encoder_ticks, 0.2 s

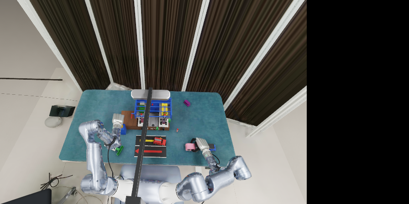R joints 23 -71 -1 -89 -74 58 12, 339 -313 49, -3 77 -64, 100 4 0, 43, tips -23 93 113, -39 129 134, -34 77 77, -48 82 64, -65 80 58. L joints -89 -68 11 -112 -13 70 41, 456 247 137, 0 0 -100, 100 2 0, 23, tips -6 100 114, 12 117 146, 13 82 72, 32 78 72, 49 80 66. Camera -93 -35 1273, 56 3 -82, 5 -100 0
2313,1235,2040,1038,1203,2705,2186,43,-23,93,113,-39,129,134,-34,77,77,-48,82,64,-65,80,58,1032,1269,2170,776,1902,2840,2515,23,-6,100,114,12,117,146,13,82,72,32,78,72,49,80,66

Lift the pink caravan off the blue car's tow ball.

2320,1278,2043,990,1213,2705,2176,30,-23,93,113,-39,130,134,-34,77,77,-48,82,64,-65,80,58,1032,1269,2170,776,1902,2840,2515,29,-6,100,113,12,117,146,13,82,72,32,78,72,49,80,66
